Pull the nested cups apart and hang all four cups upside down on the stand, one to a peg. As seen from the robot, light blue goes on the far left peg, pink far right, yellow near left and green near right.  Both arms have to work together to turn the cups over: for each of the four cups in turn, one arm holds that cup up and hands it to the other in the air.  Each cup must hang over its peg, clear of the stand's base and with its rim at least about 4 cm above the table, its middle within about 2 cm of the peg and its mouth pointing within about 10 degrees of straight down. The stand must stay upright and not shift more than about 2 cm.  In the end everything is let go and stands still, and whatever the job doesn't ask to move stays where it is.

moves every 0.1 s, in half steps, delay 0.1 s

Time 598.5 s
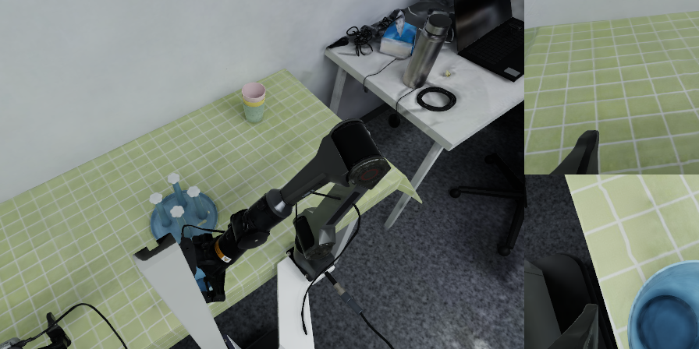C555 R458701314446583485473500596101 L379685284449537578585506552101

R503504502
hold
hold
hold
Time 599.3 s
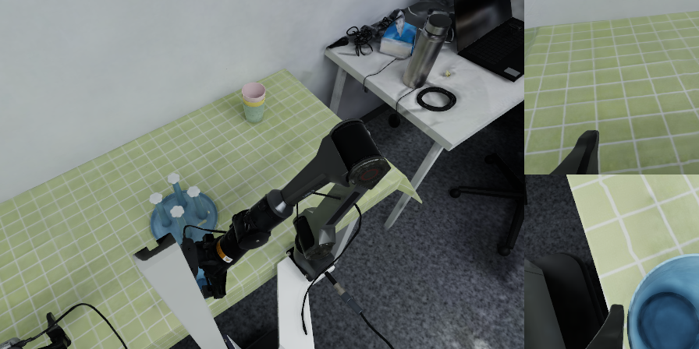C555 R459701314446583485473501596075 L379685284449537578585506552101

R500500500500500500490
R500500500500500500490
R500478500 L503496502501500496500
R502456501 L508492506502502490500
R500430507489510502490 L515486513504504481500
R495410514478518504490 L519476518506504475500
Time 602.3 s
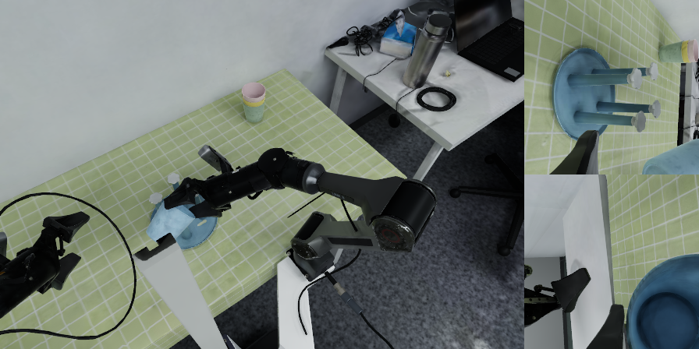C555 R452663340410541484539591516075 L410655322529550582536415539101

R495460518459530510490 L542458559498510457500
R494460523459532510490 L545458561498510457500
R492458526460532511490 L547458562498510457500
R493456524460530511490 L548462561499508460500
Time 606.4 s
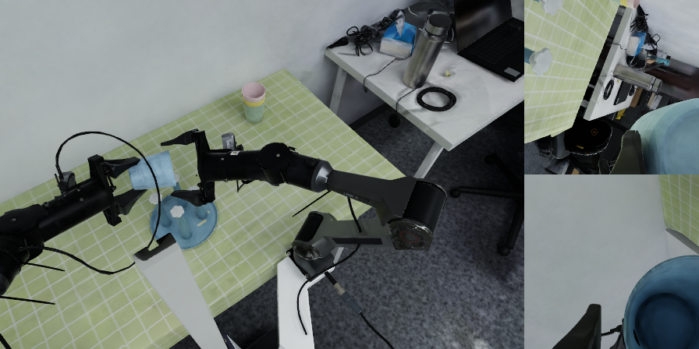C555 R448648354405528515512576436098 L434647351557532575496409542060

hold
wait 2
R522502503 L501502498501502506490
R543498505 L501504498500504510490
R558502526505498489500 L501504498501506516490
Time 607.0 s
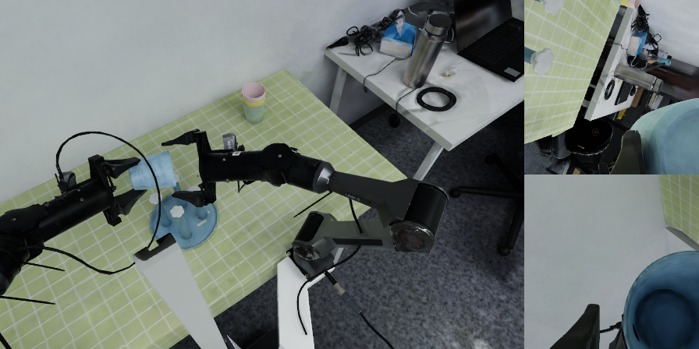C555 R450647354405527515512576436099 L434647351557533575497409542060

R562510544514494480500 L502504497503508520490
R552510541515492479500 L504504498503508517490
R539506549522490476500 L504506498505510521490
R531508561525490471500 L504506498504512525490
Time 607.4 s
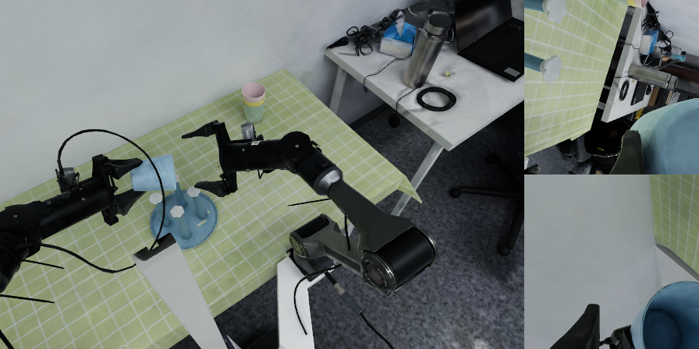C555 R460648360407534515519579442099 L435647350557537573508409540060

R521512557520492475500 L504506498504510522490
R520518565521492471500 L505508496503512524490
R520520573523492467500 L506510495503514527490
R516514560520494475500 L505508496502510521490
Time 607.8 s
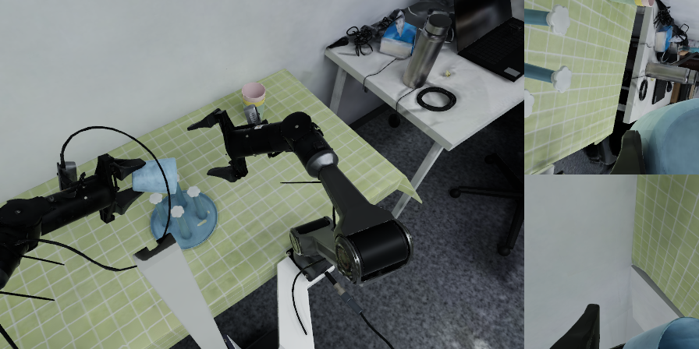C555 R463650369412545516533582453099 L435647350556542571522409536060

R517518566521494473500 L506508495502512521490
R519520574521492471500 L506510495503512524490
R516516565517494475500 L506508495502512521490
R519518570520494472500 L505508496502512521490
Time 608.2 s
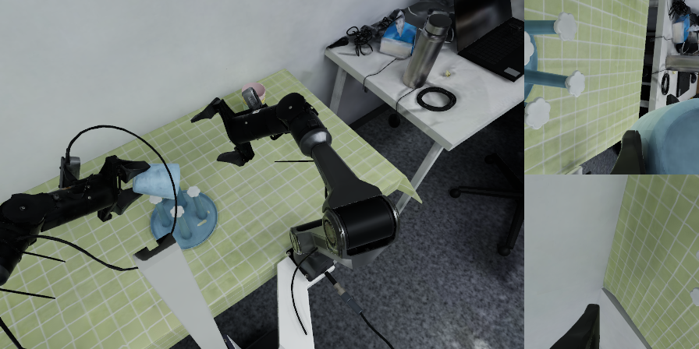C555 R466652380419555519547581465099 L436648349555548569536413532060

R521522578522494469500 L505508496503512524490
R518516569520494475500 L505508496502510521490
R521520574521494473500 L503510495503512524490
R525520583523494470500 L503510495502512526490
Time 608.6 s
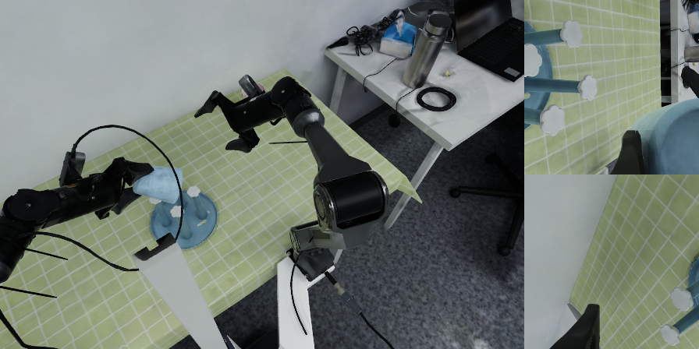C555 R468656388426565520560576476099 L437649349553553566548417528060

R522516577520496475500 L502508497502510521490
R526518582522496472500 L503508495502510521490
R528520588523496470500 L503510495504512525490
R525518576521496473500 L504508498502510521490
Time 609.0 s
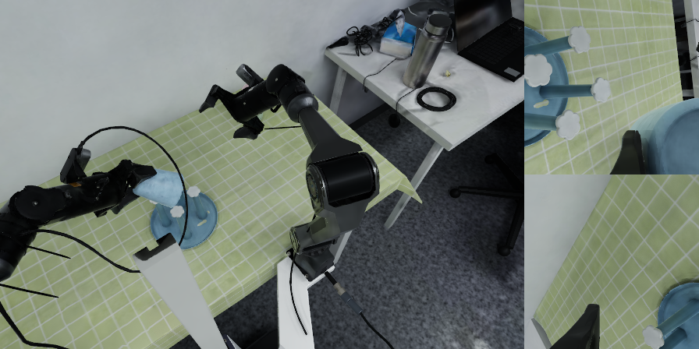C555 R471658399435572523572568487099 L437650348550558565560423523060

R527518580522496472500 L502508497503512524490
R529520587523494470500 L502508497502512526490
R526516577521496473500 L502508497502510521490
R529518581522494472500 L501508498504510522490
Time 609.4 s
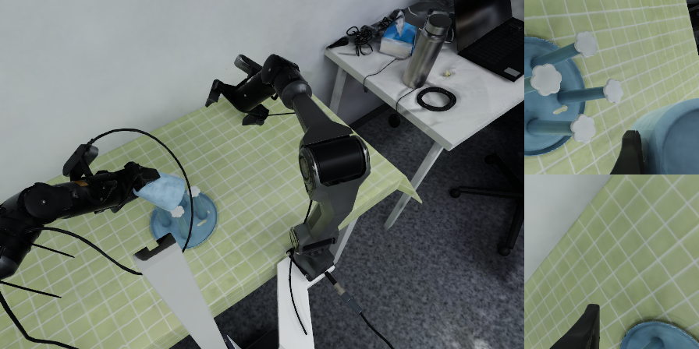C555 R474662410445579529582558498099 L438650348546563563571432516060

R529520587523494470500 L501508498504510525490
R526516577521494473500 L501508498504510522490
R529516581522494472500 L501508498503510524490
R532518586522492469500 L501508498503510527490
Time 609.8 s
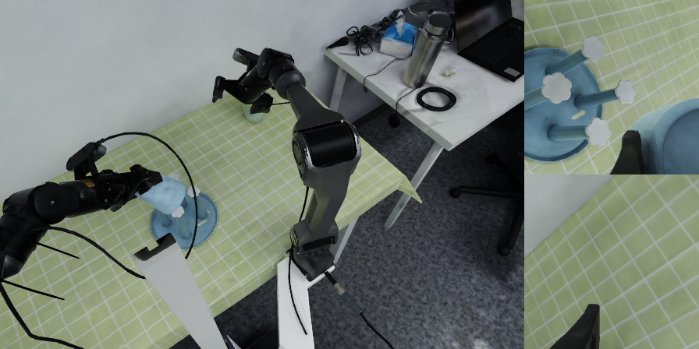C555 R478665420456583535589545507099 L438651348541567562580441510060

R528514576521492473500 L501506498504510522490
R530516580522492472500 L501508498503510524490
R533518585523492470500 L501508498505512528490
R526512567518494478500 L501506498504510522490
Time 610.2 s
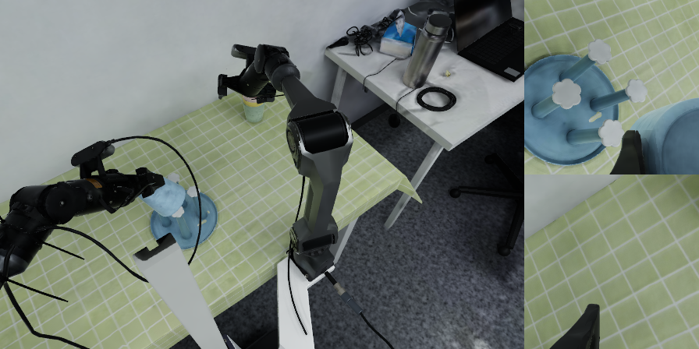C555 R481668431466585540594530516099 L439652347536571561588452504060

R525510562517496480500 L498506499503510524490
R525510559517496480500 L501506498503510527490
R520504551513498485500 L501506498502508521490
R521506547512498486500 L498508499504510522490
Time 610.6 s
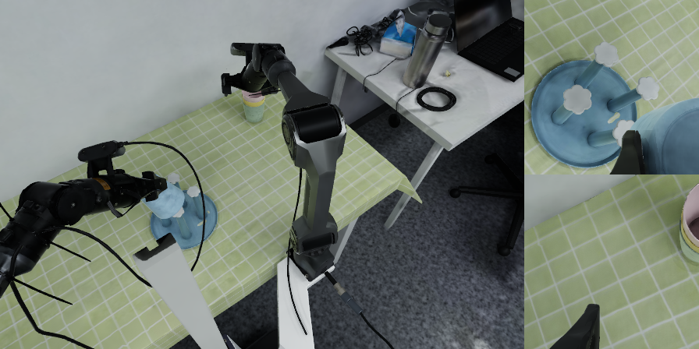C555 R484671438474585545596518522099 L439652347530574560594465496060

R519504545512498486500 L500508500506510526490
R517502539510498490500 L501506498505508521490
R517502539510500490500 L500504500504510525490
R518502537510500490500 L498504499503510527490
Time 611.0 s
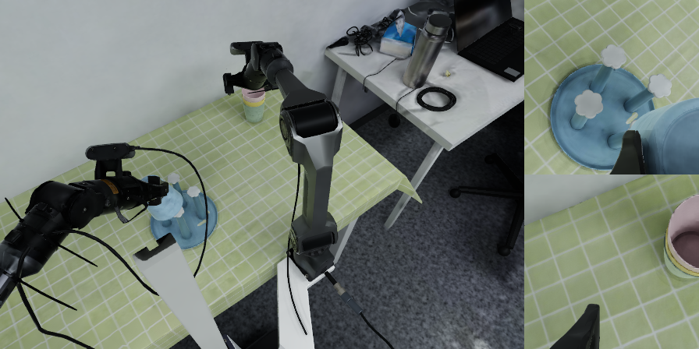C555 R486672442478585547596511525099 L440653346525576561597477490060

R516500533510500492500 L500504500502508521490
R514500532509500494500 L498506499503508520490
R514500532509500494500 L499506502503508520490
R514500532509500494500 L500506500503508520490
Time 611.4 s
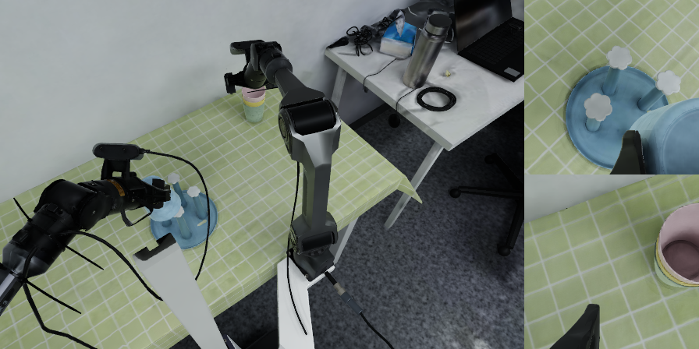C555 R487673445480585549596507527099 L440654346519577561598488484060

R514502532509500494500 L498506499503506520490
R514502532509500491500 L497504500503506517490
R514500532509500491500 L497504500502504514490
R513498526508502496500 L497504500501502508490
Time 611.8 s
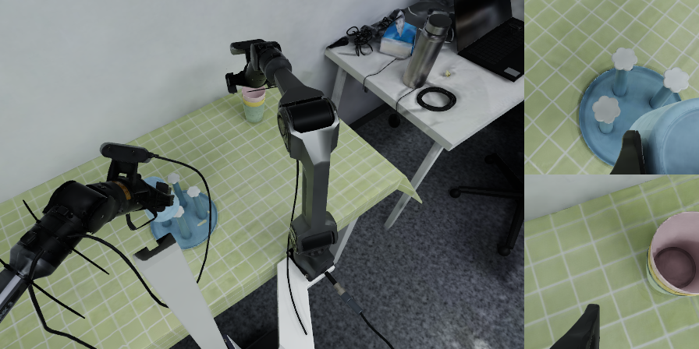C555 R488674447483585550596503529099 L440654346514577562598498479060

R509496521507502497500
R508496520506502499500
R507498517
R507498517
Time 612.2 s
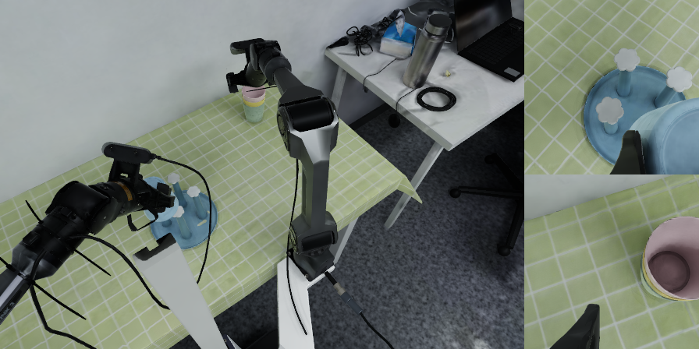C555 R489674448484585551596501529099 L440654346513577562598501479060

R507498517
R507498515
R506498509
R502498504
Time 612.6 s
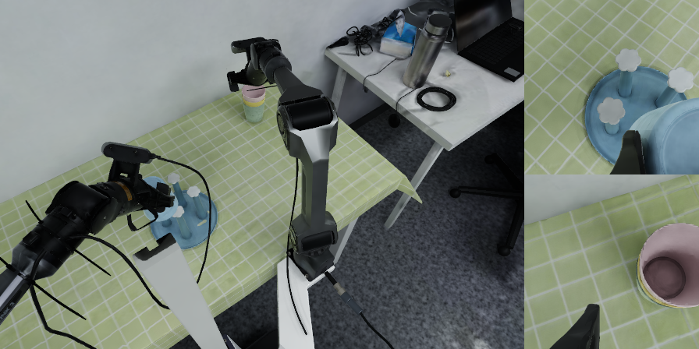C555 R489674450484584552596500529099 L440654346513577562598501479060

hold
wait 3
R501510508 L490512515
R503520517 L479522529
R503528524 L468534549
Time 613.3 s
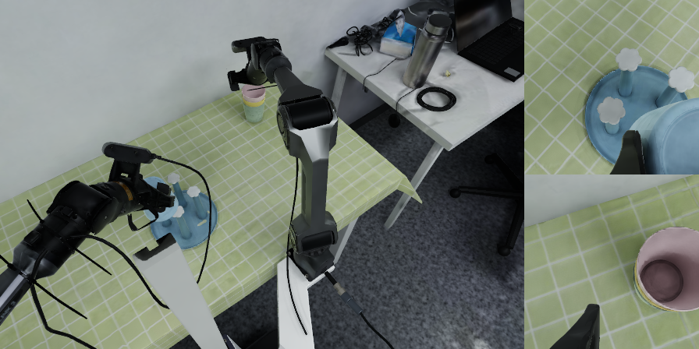C555 R490674451484584553596500528099 L440655347512577562598501479060

R503530527 L461542558
R503526524 L463540557
R501524523 L468548553
R499524522 L471556548
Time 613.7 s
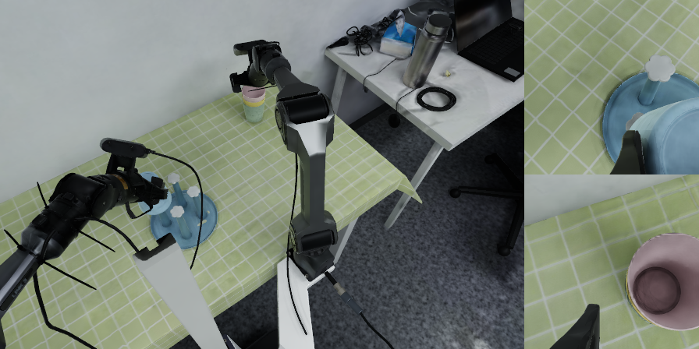C555 R491680455485584552596499528099 L433662355512578561598502479060

R498518516 L480548539
R497518515 L489552526500502497490
R497518515 L496556517
R498512510 L499538509
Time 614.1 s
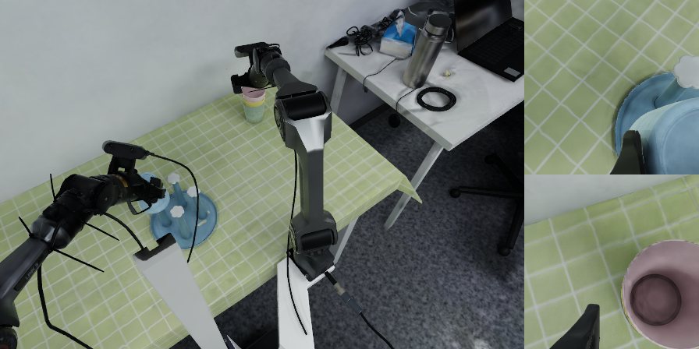C555 R491683458485584552596499528099 L430672361512579560598501478060

R498514510 L498536506500500497490
R496514509 L498532506
R497508508 L498522506
R495508507 L498522506
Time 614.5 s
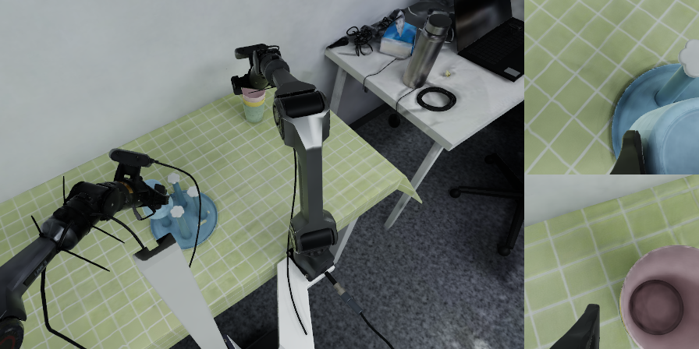C555 R491686460485584552596499528099 L431679361513580559597501477060

R495508507 L498522506
R495506507 L498514506
R495508507 L497514505
R495508507 L497514505
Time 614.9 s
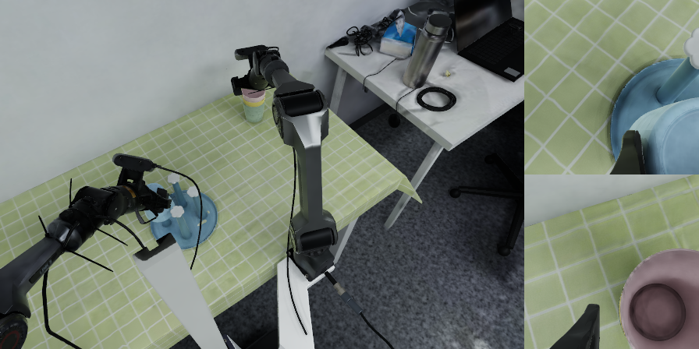C555 R491688461485584552596499528099 L431683361513580559597501477060

R495506504 L497510505
R495506504 L497510505
R495506504 L497510505
R495506504 L497508505
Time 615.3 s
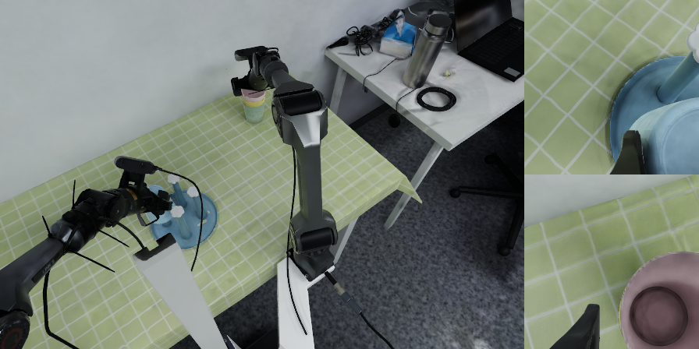C555 R490689462485584552596499528099 L431685361514580559597501477060

R494506505 L495510504
R494508505 L495512504
R494506505 L495510504
R494504501 L495506504
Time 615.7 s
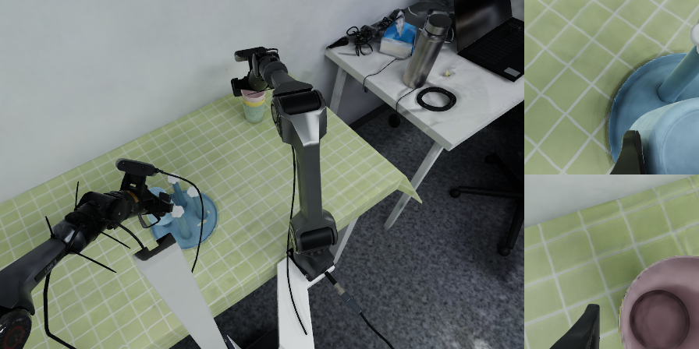C555 R490690463485584552596499528099 L431687361514580559597501477060

R494500501 L494500505
R496498499 L494498505
R496498499 L494498505
R496500499 L497498505
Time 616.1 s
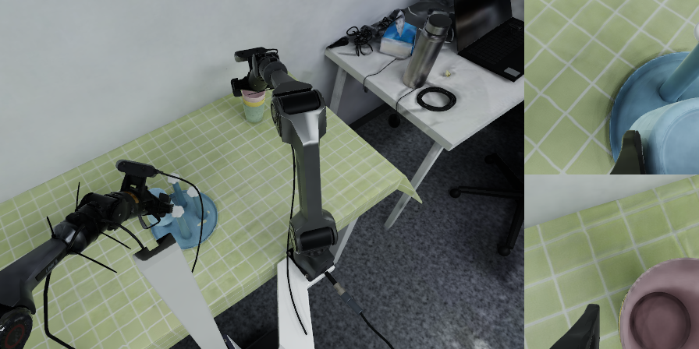C555 R490691463485584553596499528099 L431688361514579559597501477060

R497500498
hold
hold
hold
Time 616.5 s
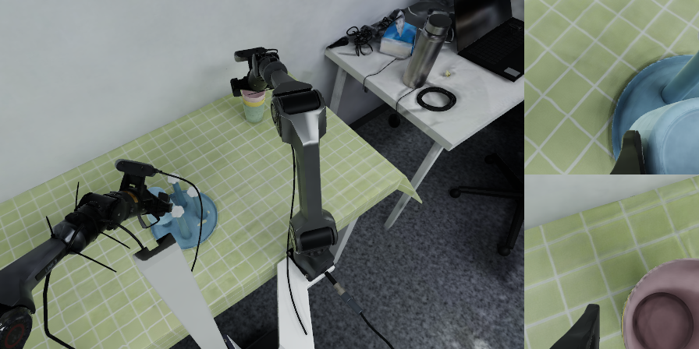C555 R490691463485584552596500528099 L430688362514579560597500477060

R498500499500500500465 L501500498500500500514
R498500499500500500465 L501500498500500500509
R498500499500500500478 L500500500499500502505
R500500500500500500490
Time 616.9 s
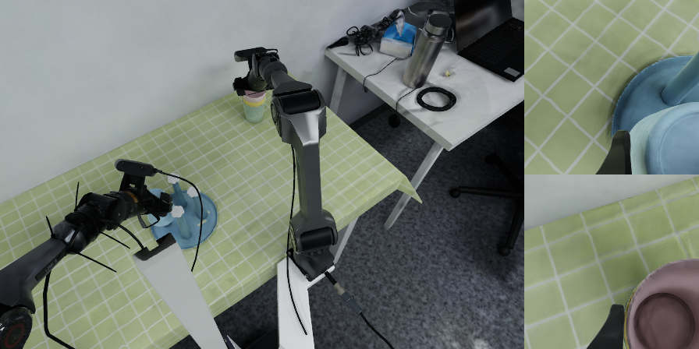C555 R490691463485584553596500528074 L430688362514579560597500477069

R500500500500500500490
R498500499500500500490
hold
R500478497 L497480490
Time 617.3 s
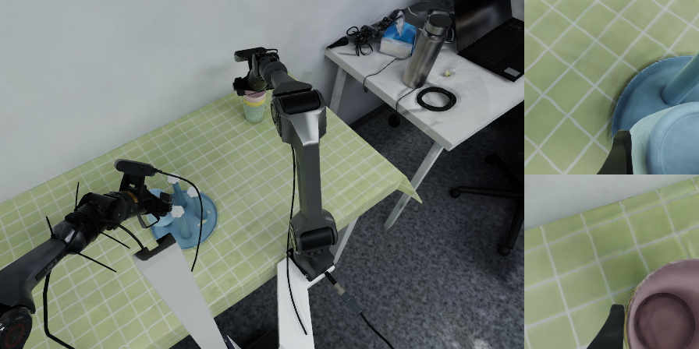C555 R490691463485584553596500528074 L430688362513579560598500478069

R500456497 L497462483
R499416494 L494430474500496490500
R500380490 L491404467501492481500
R494380471496504509490 L496412471500488473500
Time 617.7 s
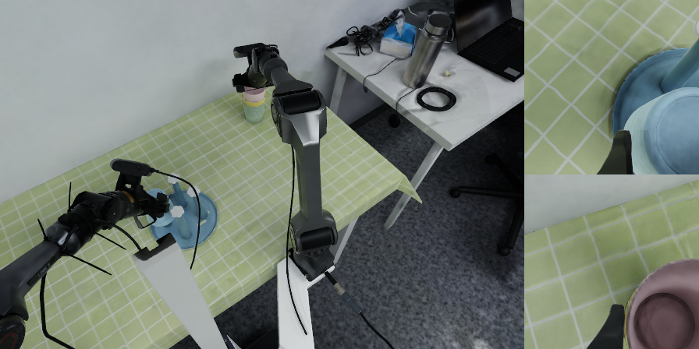C555 R489685463484584552596500529074 L429683358514580558598498479069

R488398450490506515490 L496432478499486470500
R485418438485508518490 L500450483497488469500
R477438428480508525490 L499458484496488468522
R473450420478510528490 L500458486497486466522
